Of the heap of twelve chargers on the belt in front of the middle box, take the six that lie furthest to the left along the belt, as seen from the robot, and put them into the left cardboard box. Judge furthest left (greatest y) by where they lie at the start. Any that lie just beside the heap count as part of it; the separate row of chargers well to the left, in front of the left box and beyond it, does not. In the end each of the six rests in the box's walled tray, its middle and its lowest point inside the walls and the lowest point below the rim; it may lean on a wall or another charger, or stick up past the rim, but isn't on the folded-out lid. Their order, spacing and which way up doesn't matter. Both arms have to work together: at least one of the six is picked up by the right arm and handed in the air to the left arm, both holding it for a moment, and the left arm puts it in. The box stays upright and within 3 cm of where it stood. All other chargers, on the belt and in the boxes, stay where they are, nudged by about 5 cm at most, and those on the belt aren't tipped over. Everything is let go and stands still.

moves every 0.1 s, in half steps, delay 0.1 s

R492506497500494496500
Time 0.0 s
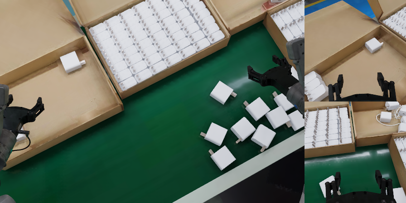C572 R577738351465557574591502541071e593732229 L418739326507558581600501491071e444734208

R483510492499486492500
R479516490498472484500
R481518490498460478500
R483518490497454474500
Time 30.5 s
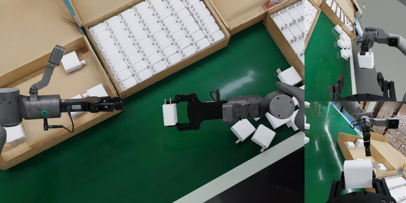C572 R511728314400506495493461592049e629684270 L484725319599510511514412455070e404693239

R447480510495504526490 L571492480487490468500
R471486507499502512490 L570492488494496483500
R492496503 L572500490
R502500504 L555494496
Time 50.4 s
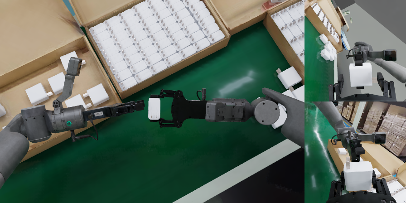C572 R503724315400506504502463593050e628693265 L498724318598493517499407462070e404690244

L541498494
L520500498
L508500497
L500500500
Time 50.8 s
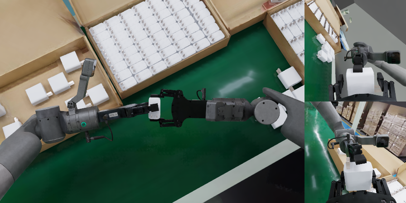C572 R503724316400505504502463593050e627695265 L505723317598492517499407463070e406691245

hold
hold
L500500500500500500460
L500500500500500500460
L500500500500500500460
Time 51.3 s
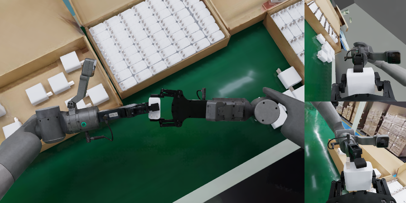C572 R503724316400505504502463593050e627695265 L505723317598492517499407463053e406691245

L500500498500500500460
L500500498500500500460
L500500498500500500460
hold
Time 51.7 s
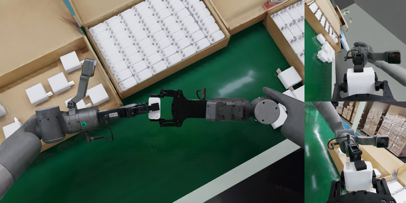C572 R503724316400505504502463593050e627695265 L505723317598492517499407463049e406691245

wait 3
R502500500500500500521
R502500500500500500521 L500500500
R522500500502500498518 L478500502
R542502499502500498505 L457500503
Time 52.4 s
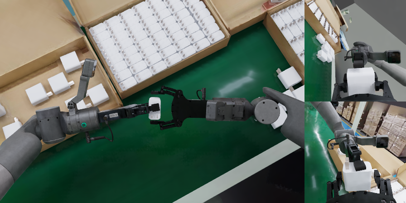C572 R503724316400505504502463593067e628694265 L505723317598492516498407463049e405691245

R558506500509492493500 L441504508505502511490
R564512501515486488500 L437504507508506519490
R567512513526480479500 L434500513511506527490
R567514511535472472500 L434504511512510534490
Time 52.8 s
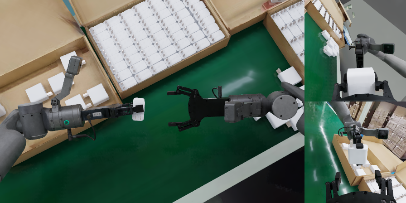C572 R515726315401512496491455589070e631690263 L494725317599501512506409460049e403687244

R567510517539470472500 L434502513514512536490
R567512517541470472500 L434502515516510538490
R564512519541470472500 L434502513516510538490e492472497
R564512519539470472500 L434504513516512536490e494474499
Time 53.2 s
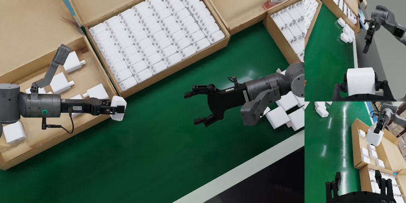C572 R528729316409536480461438568070e631685266 L481727317596528504526418449049e401679244

R562514519539470470500 L438502515516512536490
R563516517539468470500 L438506515516512538490
R561514517539468472500 L438506515516512536490
R560516519539470472500 L438510513514512536490
